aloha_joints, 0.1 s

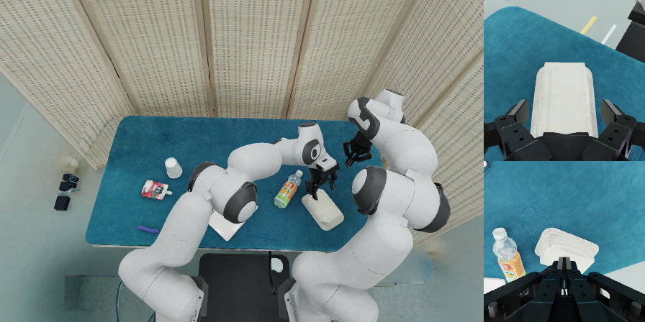R joints -39 26 20 -99 -2 98 -31, 512 -436 198, -37 24 -90, -54 -84 0, 1. L joints -33 51 -17 -77 -27 115 72, 402 -338 111, -53 -34 -78, -54 84 0, 85. Camera -86 15 1228, 50 1 -87, 3 -100 1
[-0.573, 0.882, -0.303, -1.346, -0.463, 2.000, 1.248, 1.00, -0.688, 0.451, 0.347, -1.723, -0.043, 1.707, -0.539, 0.01]

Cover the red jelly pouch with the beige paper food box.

[-0.599, 0.917, -0.302, -1.334, -0.457, 2.025, 1.244, 1.00, -0.688, 0.451, 0.347, -1.723, -0.043, 1.707, -0.539, 0.00]
